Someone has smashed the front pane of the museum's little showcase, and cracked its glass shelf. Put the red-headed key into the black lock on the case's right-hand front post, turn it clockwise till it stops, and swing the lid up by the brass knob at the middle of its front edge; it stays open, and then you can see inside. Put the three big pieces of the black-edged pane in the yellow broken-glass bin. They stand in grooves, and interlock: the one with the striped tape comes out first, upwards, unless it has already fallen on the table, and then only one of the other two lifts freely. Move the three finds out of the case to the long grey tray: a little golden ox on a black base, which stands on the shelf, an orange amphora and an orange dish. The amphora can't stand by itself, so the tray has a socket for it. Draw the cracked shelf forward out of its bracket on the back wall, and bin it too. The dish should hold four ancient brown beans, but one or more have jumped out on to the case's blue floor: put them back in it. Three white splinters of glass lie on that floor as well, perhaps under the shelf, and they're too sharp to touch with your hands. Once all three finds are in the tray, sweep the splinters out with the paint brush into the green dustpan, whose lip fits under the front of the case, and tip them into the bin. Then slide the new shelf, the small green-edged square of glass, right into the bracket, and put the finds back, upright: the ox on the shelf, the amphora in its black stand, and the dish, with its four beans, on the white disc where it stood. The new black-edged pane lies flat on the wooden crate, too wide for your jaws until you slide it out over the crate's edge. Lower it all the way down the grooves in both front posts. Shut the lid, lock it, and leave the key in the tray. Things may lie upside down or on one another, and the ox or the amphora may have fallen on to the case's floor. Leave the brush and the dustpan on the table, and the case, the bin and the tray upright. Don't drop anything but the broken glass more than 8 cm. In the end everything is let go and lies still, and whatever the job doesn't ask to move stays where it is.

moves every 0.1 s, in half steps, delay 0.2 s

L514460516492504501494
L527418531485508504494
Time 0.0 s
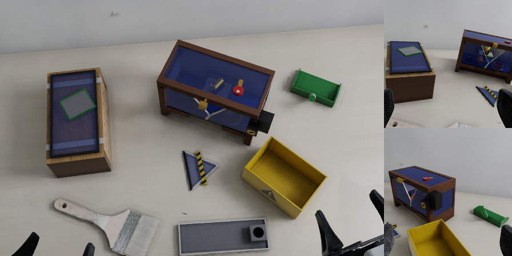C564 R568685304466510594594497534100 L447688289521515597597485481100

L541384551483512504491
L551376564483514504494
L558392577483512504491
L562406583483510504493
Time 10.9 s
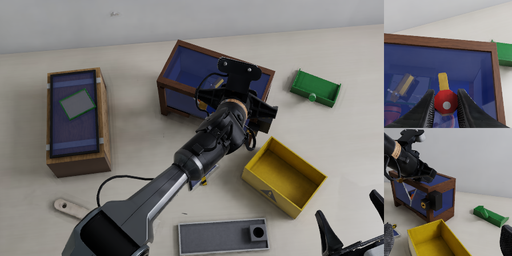C564 R568685304466510594594497534100 L528700372521564574596501473022

L505434436498512480490
L511434439503512474490
L517438435505514468490
L518444427506514464490
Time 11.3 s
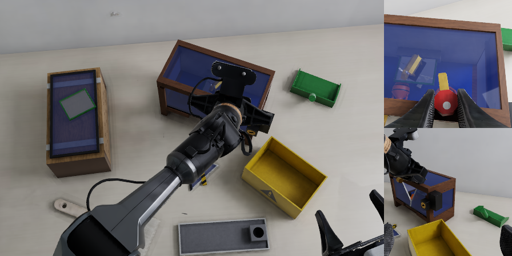C564 R568685304466510594594497534100 L524699364520570569596500472022

L519446436506512464490
L521460434504512460490
L524472430502512458490
L526470442504510462490
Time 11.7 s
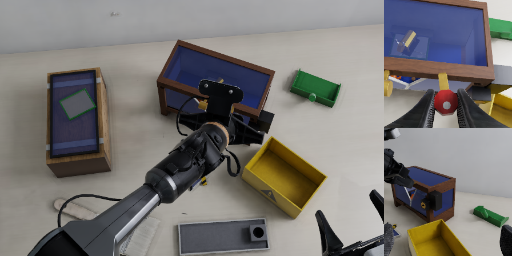C564 R568685304466510594594497534100 L522699353529570566594490469022

L531480451504508458490
L537490456503506454490
L538492460503506454490
L539494474502502458490
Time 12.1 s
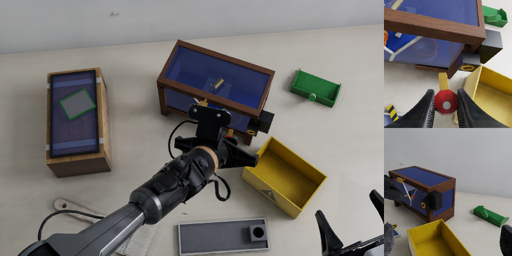C564 R568685304466510594594497534100 L522705343540568561591476467022

L539486488504502460490
L538482498506500464490
L534484502505500468490
L530480503507502475490
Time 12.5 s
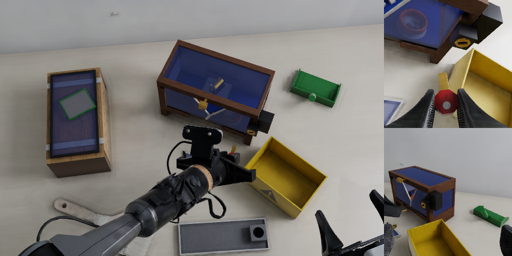C564 R568685304466510594594497534100 L524713338549564559587461470022

L528470505509502477490
L527458513510502481490
L528452519512504485490
L530450523512504485490
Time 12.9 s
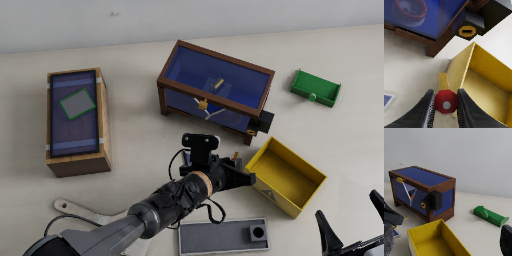C564 R568685304466510594594497534100 L525717337553562558584454472022

L531446527512502485490
L529444529512502485490
L525446527511502487490
L522446520511502487490
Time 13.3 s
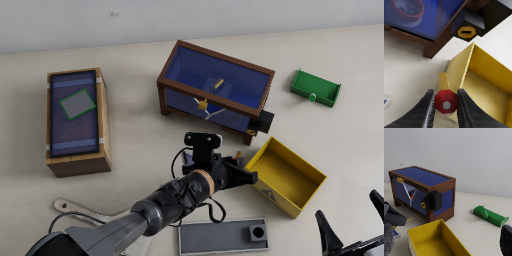C564 R568685304466510594594497534100 L527718338554562557584454471022

L520448516511502487490
L521448514511502487490
L521448514511502487490
L521446514511504487490
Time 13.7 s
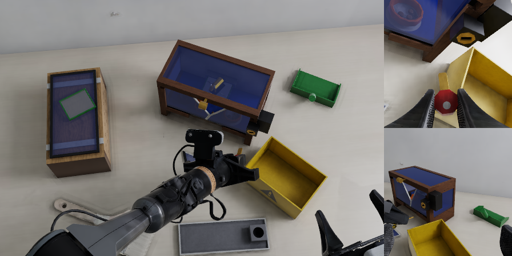C564 R568685304466510594594497534100 L527718339554562557584453472022

L517452512511504489490
L513462507509502491490
L508474503505500492490
L504486500
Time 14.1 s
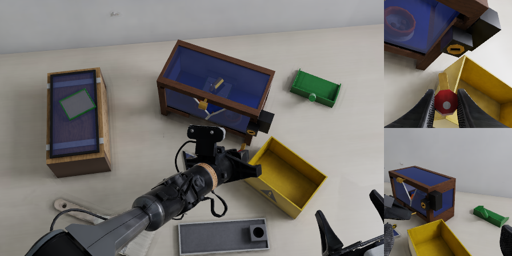C564 R568685304466510594594497534100 L529714341556558559582452469022

L502496498
hold
hold
hold
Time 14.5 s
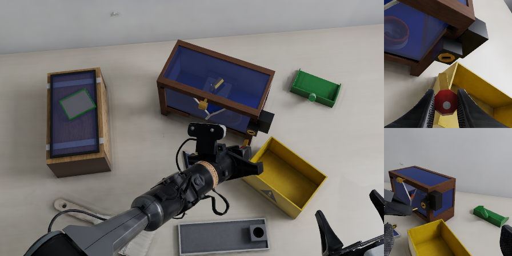C564 R568685304466510594594497534100 L530711341558556560581450468022

L506500501
L512500503
L513498505500502502490
L507504511
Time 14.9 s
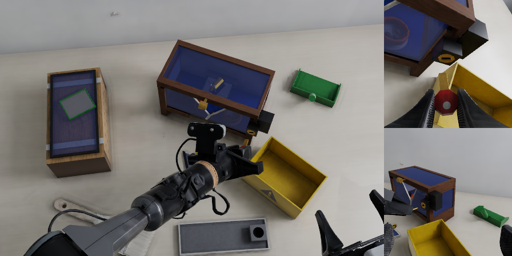C564 R568685304466510594594497534100 L530711342558555560581450469022

L503514510
L501520510
L499520508
L497518506
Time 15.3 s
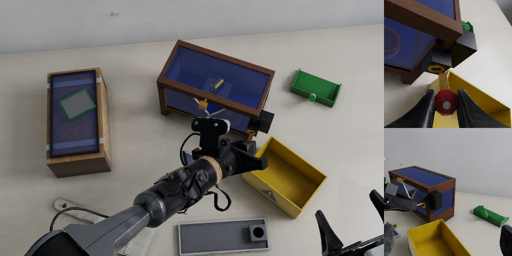C564 R568685304466510594594497534100 L532708343559554560580449467022

L495516506
L493516505
L494516503
L492518503
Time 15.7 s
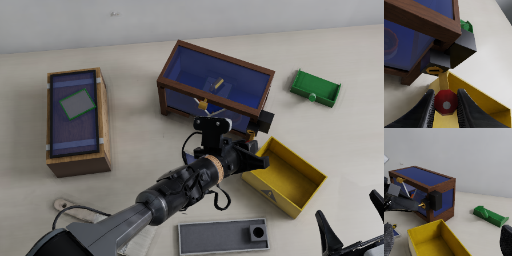C564 R568685304466510594594497534100 L533709344559554560580450466022

L492518503
L494514503
L496508504
L498504502
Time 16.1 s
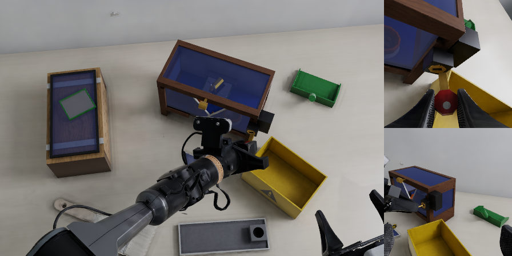C564 R568685304466510594594497534100 L533710344559555559580450467022

hold
hold
L500498502
L502498504
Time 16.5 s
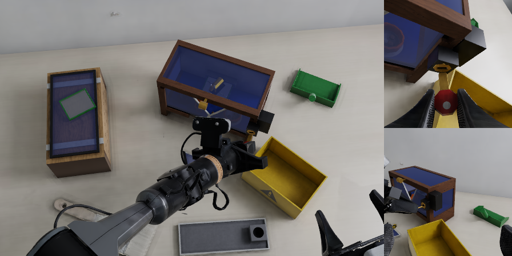C564 R568685304466510594594497534100 L532711344558556559581451468022

L502498504
L502500504
L502500504
L501500506
L501500506
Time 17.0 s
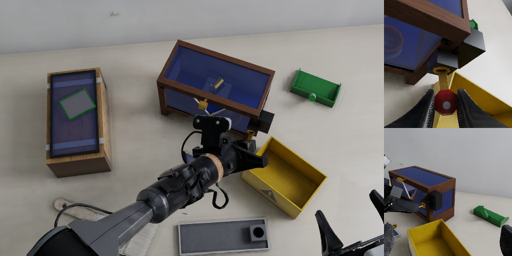C564 R568685304466510594594497534100 L532710345558556559581451468022

L501500506
L501500506
L503500506
L504500504
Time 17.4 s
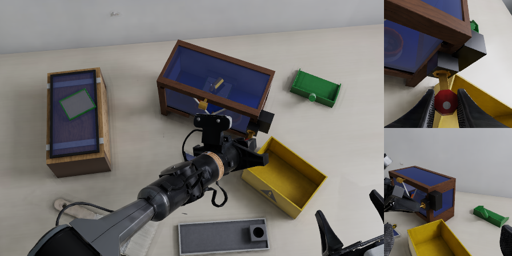C564 R568685304466510594594497534100 L533711346558556559581451468022

hold
hold
hold
hold
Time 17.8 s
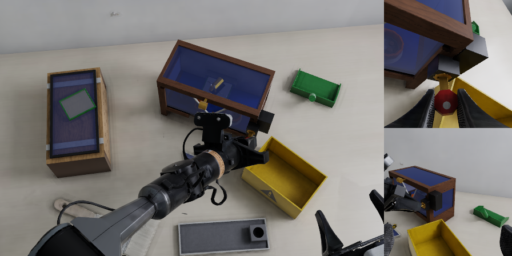C564 R568685304466510594594497534100 L533711347558556559581450468022

L500500502506510497490
L499504506513520495490
L499502506513518495490
L502502504508512497490
L502500502504506498490
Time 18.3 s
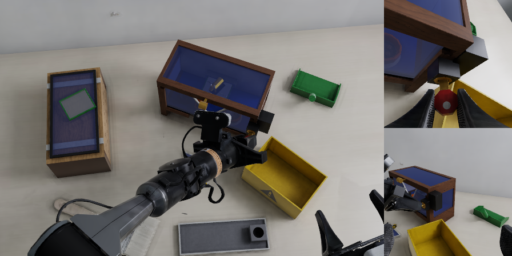C564 R568685304466510594594497534100 L533711348561553558578450463022

L502500504
L504498502506502515490
L506496499513502530490
L506498501516500540490
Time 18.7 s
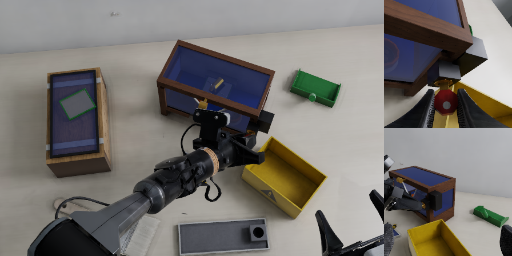C564 R568685304466510594594497534100 L533711348563552557577452459022

L502500502517498544490
L502500502519498544490
L502500502519500544490
L502500502519500546490
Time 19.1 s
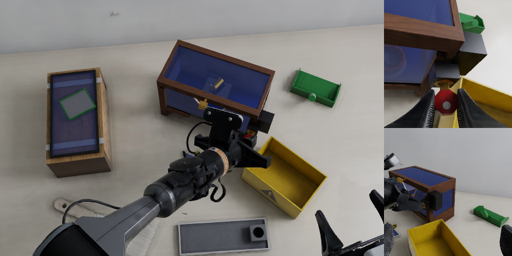C564 R568685304466510594594497534100 L533711348551559562585472456022

L502500500519500546490
L502500500519500546490
L504500500519500544490
L502498500519502544490
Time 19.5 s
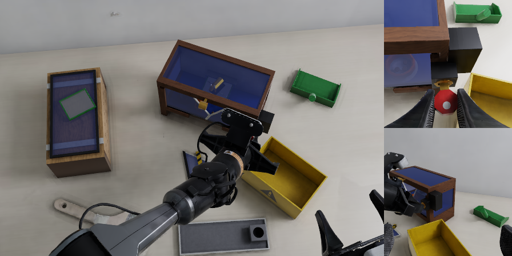C564 R568685304466510594594497534100 L533712348535564568589499455022

L502498500519502546490
L504500498519502546490
L502498498519502546490
L502498500519502546490
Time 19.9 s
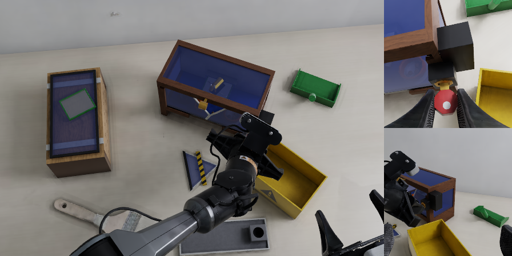C564 R568685304466510594594497534100 L533712348519564575586525456022

L502498500519502546490
L502498500514502534490
L502498498508502519490
L504498498503504508490
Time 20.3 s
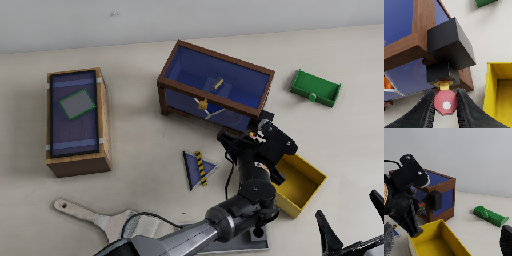C564 R568685304466510594594497534100 L533713348504559581577549460022

L504498498501504506490
L506498499502504504490
L506498499502504504490
L506498499502504504490
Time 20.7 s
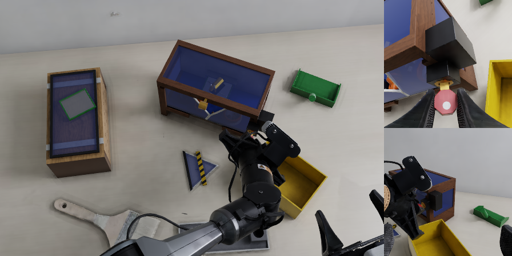C564 R568685304466510594594497534100 L533713348502558582576553461022

hold
hold
hold
hold
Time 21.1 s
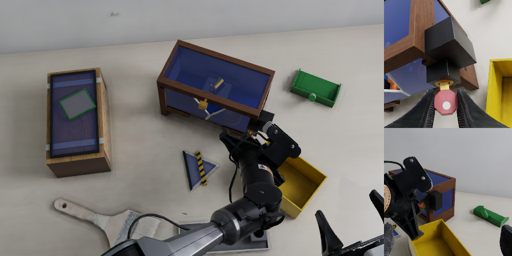C564 R568685304466510594594497534100 L533713348501558582574554461022

L500498502500502500517
L500498502500502500517
L502498500500500498513
hold
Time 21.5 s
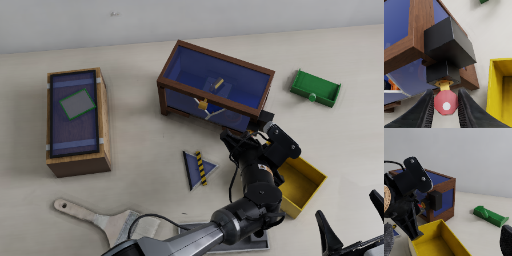C564 R568685304466510594594497534100 L533713348501557582573556460030

L496502498498496496500
L496504498498496496500
L496504498
L496504498
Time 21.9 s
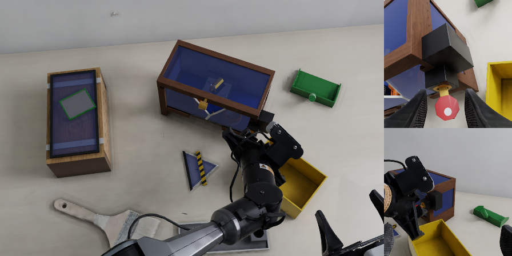C564 R568685304466510594594497534100 L534712349503557582572556459037

L496504498
L496504498
hold
hold
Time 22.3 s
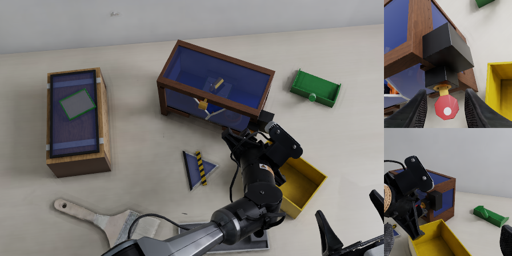C564 R568685304466510594594497534100 L534712349503557582573555460037

hold
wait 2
L499480476
L497462449
L484448440491502493500
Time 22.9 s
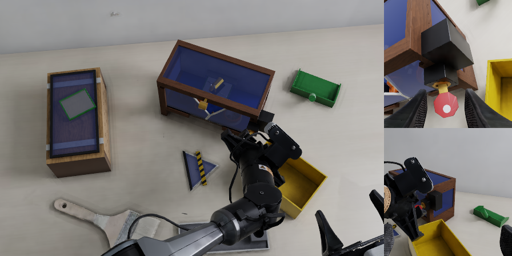C564 R568685304466510594594497534100 L533713348502557582573555460037

L472442439481504488500
L466446444472510483500
L463450452468514480500
L473456455471520475500
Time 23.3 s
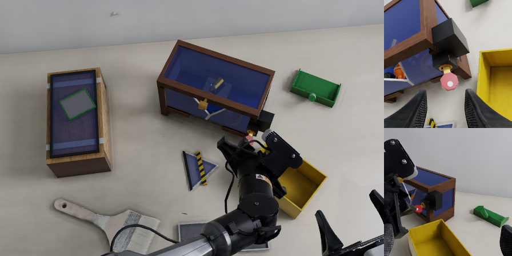C564 R568685304466510594594497534100 L531704338506561579575549456037

L481458454473522471500
L494464459477524467500
L504468466482526464500
L510474483490522459500
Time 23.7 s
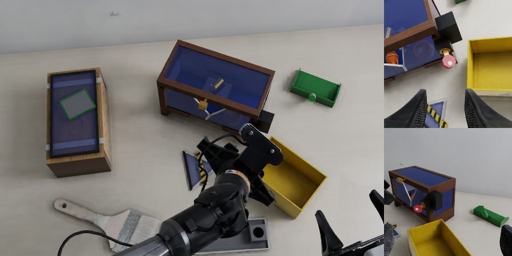C564 R568685304466510594594497534100 L526695330523571566577529443037

L514478498497518455500
L511486525507508454500
L505490549513500455500
L487498569518490462505
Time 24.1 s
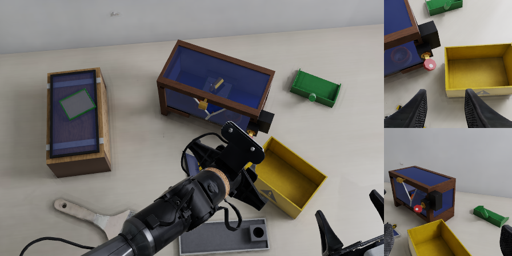C564 R568685304466510594594497534100 L527691327546568558574507433037

L473502580522482468505
L473510567518482480500
L463516566518478486500
L455520568519472490500
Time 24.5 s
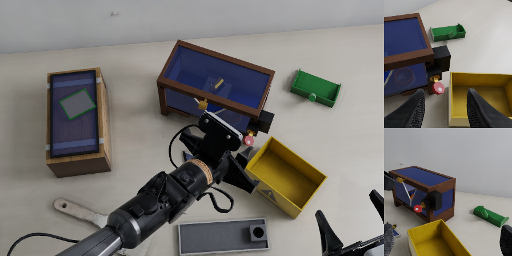C564 R568685304466510594594497534100 L525690336556552565578496437041

L455518560517476494500
L450520555514476498500
L450520549512478499500
L453518545512478501500
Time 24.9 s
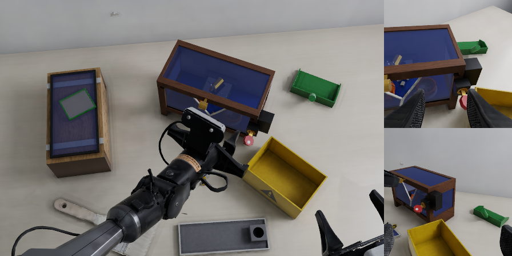C564 R568685304466510594594497534100 L519692345550542576584496447041

L464516532508484501500
L469514527508488503500
L471514525506488503500
L471514525506488503500
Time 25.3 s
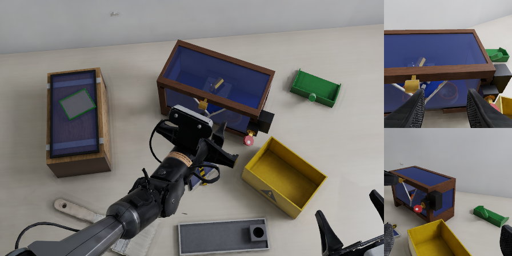C564 R568685304466510594594497534100 L513694350543538582589497455041

L473514523506490503500
L476514522504490502500
L478514520504492502500
L478514518504492502500
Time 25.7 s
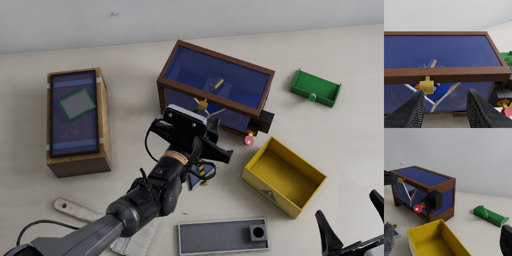C564 R568685303466510594594497534100 L510695353539536585591499459041

L478514518504490502500
L482512514504492502500
L487510513502494502500
L489510509
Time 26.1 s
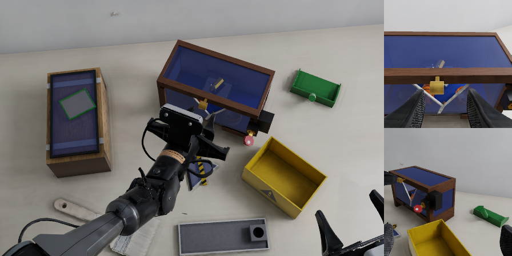C564 R568685303466510594594497534100 L508696355536534587592499462041

L491510509
L491508509
L491508507
L493506505
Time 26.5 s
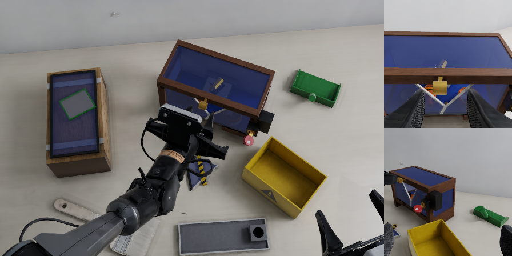C564 R568685303466510594594497534100 L507696355535534587593499463041

L496502504
hold
hold
hold
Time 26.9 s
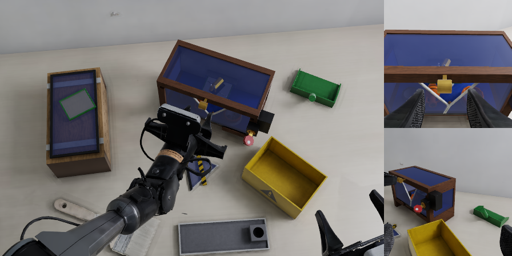C564 R568685303466510594594497534100 L506697356534534588593500464041

hold
L507506513
L510510523
L513508528
L513502526
L512498517
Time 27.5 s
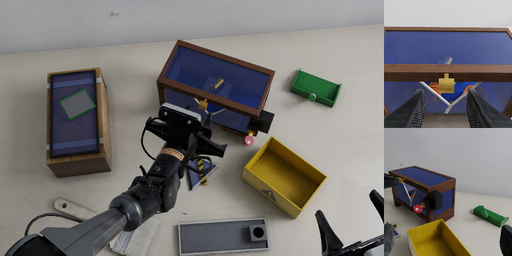C564 R568685303466510594594497534100 L506699358533535588593501464041

L510498515
L512500515
L512500515
L512502515
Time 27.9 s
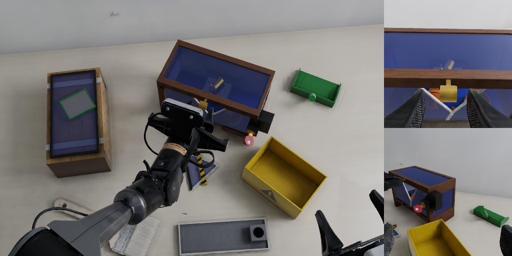C564 R568685303466510594594497534100 L507700361533534588594500465041

L513500513
L511498507
L510496503
L508494501
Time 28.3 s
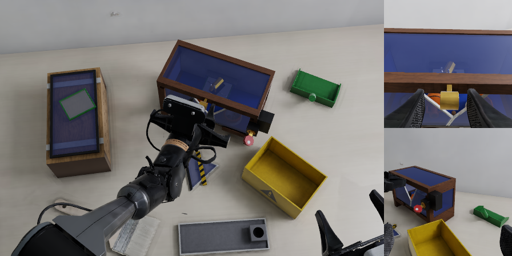C564 R568685303466510594594497534100 L508701364532534588594500466041

L508494501
L508494501
L508494501
L506494501
L504496500
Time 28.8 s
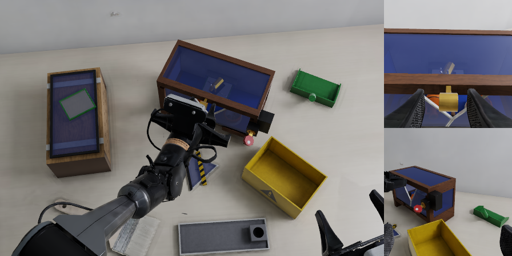C564 R568685303466510594594497534100 L508701364533534588594500465041

hold
hold
L500500500500500500495
L500500500500500500495
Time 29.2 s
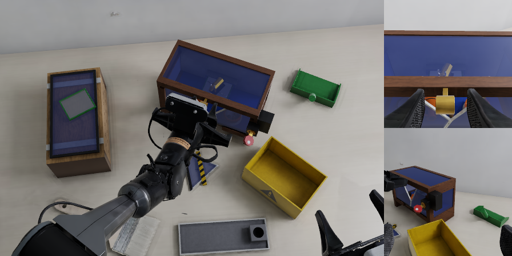C564 R568685303466510594594497534100 L509701364534534588593501464041

L500500500500500500492
L500500500500500500492
L500500500500500500492
L500500500500500500492
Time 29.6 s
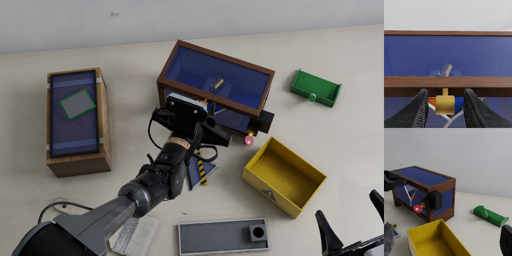C564 R568685303466510594594497534100 L509701364534534588593501464033

L500500500500500500492
L500500500500500500492
L500500500502500500492
L500500500500500500492
